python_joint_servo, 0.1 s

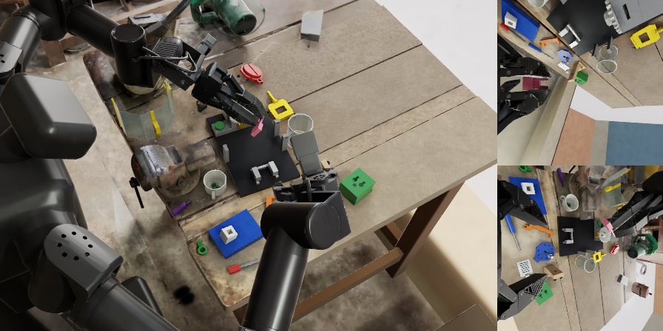R joints -65 -60 51 -110 -34 47 56, 517 -160 199, 25 60 -76, 96 -24 13, 91. L joints -73 59 -74 -132 178 -29 34, 505 24 238, 55 -65 -53, 50 -25 83, 23. Camera 103 -640 1211, 27 47 -84, 87 -49 0
right.servo_j([-1.136, -1.045, 0.898, -1.914, -0.596, 0.827, 0.973])
right.gripper.move(0.091)
left.servo_j([-1.279, 1.032, -1.290, -2.307, 3.105, -0.507, 0.585])
left.gripper.move(0.023)

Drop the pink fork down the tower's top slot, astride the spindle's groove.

left.servo_j([-1.014, 0.956, -1.004, -2.236, 3.133, -0.465, 0.691])
left.gripper.move(0.000)
